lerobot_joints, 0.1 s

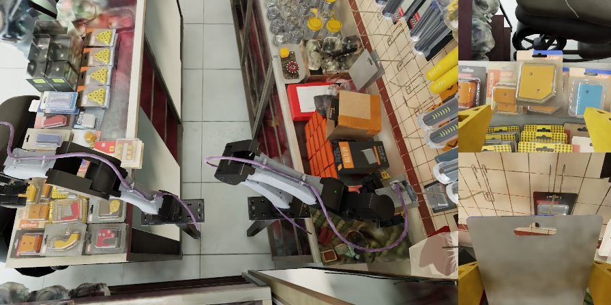R joints -112 40 28 -10 -35 -12, -14 -460 228, 24 -92 -31, -97 -24 -2, 91. L joints 76 109 83 -36 -7 -12, 87 636 122, -2 49 -87, 100 1 -1, 93. Camera -156 24 994, 35 -4 -94, -5 -100 3
{"right_j1.pos": -112.4, "right_j2.pos": 40.2, "right_j3.pos": 27.7, "right_j4.pos": -9.9, "right_j5.pos": -34.7, "right_j6.pos": -12.2, "right_grip.pos": 98, "left_j1.pos": 76.3, "left_j2.pos": 108.8, "left_j3.pos": 83.0, "left_j4.pos": -36.1, "left_j5.pos": -7.5, "left_j6.pos": -12.0, "left_grip.pos": 100}

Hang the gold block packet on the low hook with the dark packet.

{"right_j1.pos": -110.3, "right_j2.pos": 42.4, "right_j3.pos": 26.6, "right_j4.pos": -4.0, "right_j5.pos": -30.1, "right_j6.pos": -9.8, "right_grip.pos": 86, "left_j1.pos": 76.3, "left_j2.pos": 108.8, "left_j3.pos": 83.0, "left_j4.pos": -36.1, "left_j5.pos": -7.5, "left_j6.pos": -12.0, "left_grip.pos": 100}
